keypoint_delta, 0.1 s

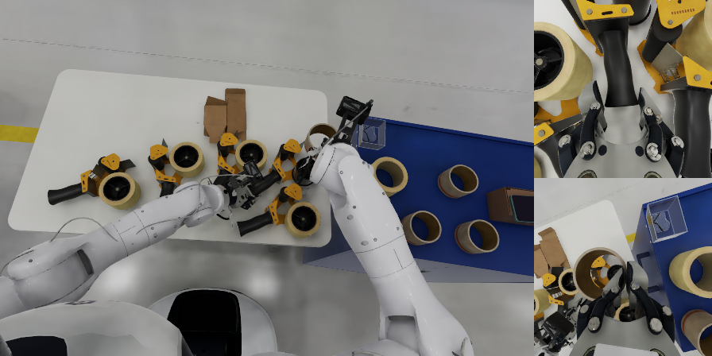R 242 678 346, 26 74 63, 92 2 -40, 4. L 33 895 280, 67 65 36, 46 2 -89, 55. Camera 934, 7 94 34, 100 -8 0

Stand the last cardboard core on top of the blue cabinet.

R540477522520485509510485511 L500500500481499536519501464
